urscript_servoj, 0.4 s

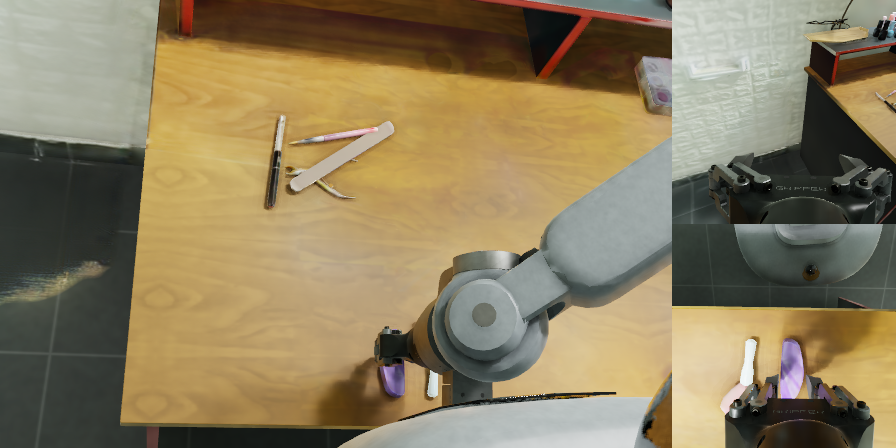R joints -152 -70 76 132 -22 -32 -59, 248 -92 16, 20 -2 -98, 8 100 0, 32. L joints 135 -40 -114 -91 -40 24 77, 298 588 283, 72 -39 -57, -47 -88 1, 102. Camera 5 197 849, 44 -25 -86, -11 -97 22
servoj([-2.6581, -1.2136, 1.3310, 2.2988, -0.3848, -0.5591, -1.0353]) # right
rq_move(174) # right
servoj([2.3609, -0.7052, -1.9905, -1.5953, -0.7052, 0.4266, 1.3372]) # left
rq_move(0) # left

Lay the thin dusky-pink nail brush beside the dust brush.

servoj([-2.5586, -1.1639, 1.3841, 2.3324, -0.3413, -0.4183, -1.0526]) # right
rq_move(203) # right
